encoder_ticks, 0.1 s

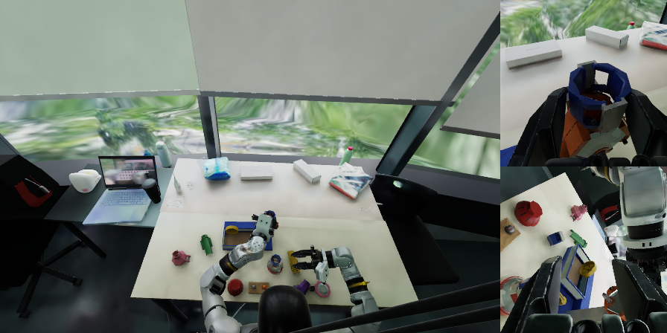R joints -43 -60 27 14 38 -54 75, 260 -79 203, 0 97 -26, 50 22 84, 38. L joints -65 34 -33 -6 -75 39 46, 422 11 220, 93 -30 -23, -31 -95 -1, 40. Camera -73 66 1016, 70 4 -71, 6 -100 0
1554,1367,2351,2212,2484,1430,2902,38,1308,2431,1670,1981,1194,2486,2567,40

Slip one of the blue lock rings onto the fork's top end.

1554,1367,2351,2212,2484,1430,2902,38,1319,2430,1662,1983,1209,2473,2553,0
